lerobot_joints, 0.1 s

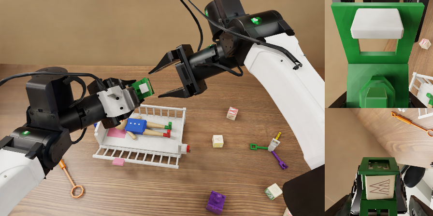R joints 21 113 121 -69 -54 77, 365 35 323, -2 86 -51, -66 -39 -64, 51. L joints -9 70 51 0 36 53, 360 91 296, 66 -71 -25, -66 -39 -64, 39. Camera 7 -5 703, 60 6 -80, 5 -100 -4
{"right_j1.pos": 21.4, "right_j2.pos": 112.8, "right_j3.pos": 121.5, "right_j4.pos": -69.1, "right_j5.pos": -53.9, "right_j6.pos": 76.6, "right_grip.pos": 56, "left_j1.pos": -9.5, "left_j2.pos": 69.9, "left_j3.pos": 51.4, "left_j4.pos": -0.3, "left_j5.pos": 36.2, "left_j6.pos": 53.2, "left_grip.pos": 43}

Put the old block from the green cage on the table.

{"right_j1.pos": 21.2, "right_j2.pos": 113.5, "right_j3.pos": 122.3, "right_j4.pos": -69.5, "right_j5.pos": -54.3, "right_j6.pos": 76.3, "right_grip.pos": 58, "left_j1.pos": -9.5, "left_j2.pos": 69.9, "left_j3.pos": 51.4, "left_j4.pos": -0.3, "left_j5.pos": 36.2, "left_j6.pos": 53.2, "left_grip.pos": 30}
